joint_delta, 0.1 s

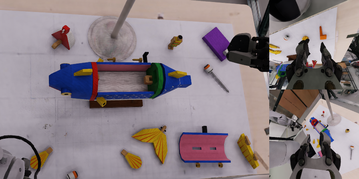R joints -84 -38 86 -113 0 -22 61, 368 -164 340, 26 84 -48, 69 -51 -52, 32. L joints 68 -24 -18 -116 -153 -34 43, 181 270 79, 7 -5 -100, 32 95 -3, 35. Camera 147 199 852, 26 -28 -92, -8 -96 27

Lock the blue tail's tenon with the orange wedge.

R500500500500500500500499 L516506492507478493476501
